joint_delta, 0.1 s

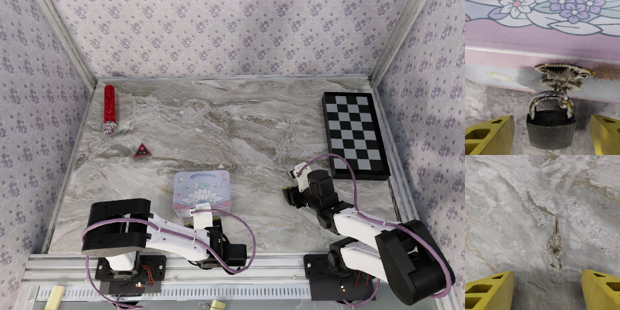R joints 21 65 9 14 -3 -3, 252 -200 18, 67 30 -68, 43 -90 2, 48. L joints -90 98 43 -46 -45 -104, 124 98 21, 71 15 -69, 20 -98 -2, 53. Camera -175 0 952, 51 1 -86, 0 -100 -1

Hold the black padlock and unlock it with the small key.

R494571485677501516501 L500503502498508496501
